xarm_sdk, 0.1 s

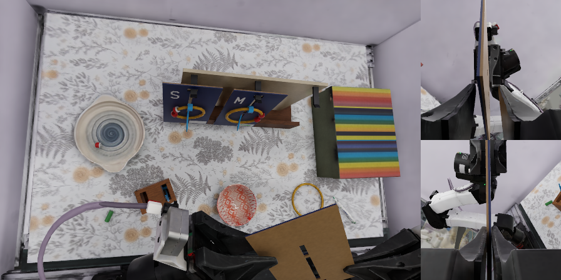R 155 -90 352, 32 93 18, 65 -7 -76, 4. L 197 76 375, 38 -83 41, -66 7 75, 23. Camera 315 218 702, 12 -19 -97, -1 -98 19
right.set_servo_cartesian([155.1, -90.4, 352.0, -76.5, -39.1, -27.4])
right.set_gripper_position(36)
left.set_servo_cartesian([196.6, 75.8, 374.8, 61.1, -31.3, 40.3])
left.set_gripper_position(215)

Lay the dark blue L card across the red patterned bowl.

right.set_servo_cartesian([155.1, -90.4, 352.2, -76.4, -39.1, -27.5])
right.set_gripper_position(0)
left.set_gripper_position(189)
